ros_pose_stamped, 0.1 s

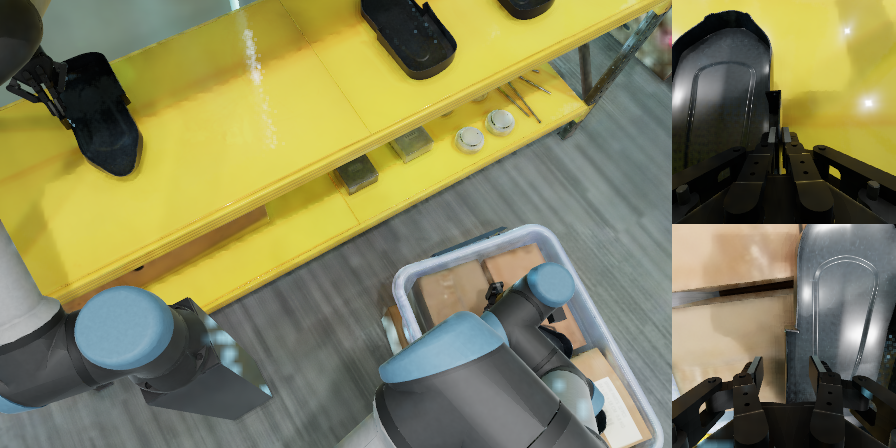R 604 4 -129, -7 2 -100, -31 -95 0, 42. L -2 830 83, -1 -64 -77, -100 2 0, 4. Camera 186 -28 1004, 19 33 -92, 87 -50 0
right_pose: {position: {x: 0.6036, y: 0.0041, z: -0.1290}, orientation: {x: -0.987, y: 0.156, z: 0.036, w: 0.003}}
right_gripper: {position: 0.0423}
left_pose: {position: {x: -0.0018, y: 0.8305, z: 0.0834}, orientation: {x: 0.658, y: -0.673, z: 0.237, w: 0.241}}
left_gripper: {position: 0.0042}

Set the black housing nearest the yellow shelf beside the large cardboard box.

right_pose: {position: {x: 0.6042, y: 0.0031, z: -0.1537}, orientation: {x: -0.987, y: 0.156, z: 0.045, w: 0.001}}
right_gripper: {position: 0.0424}
left_pose: {position: {x: -0.0032, y: 0.8280, z: 0.0594}, orientation: {x: 0.658, y: -0.672, z: 0.238, w: 0.243}}
left_gripper: {position: 0.0000}
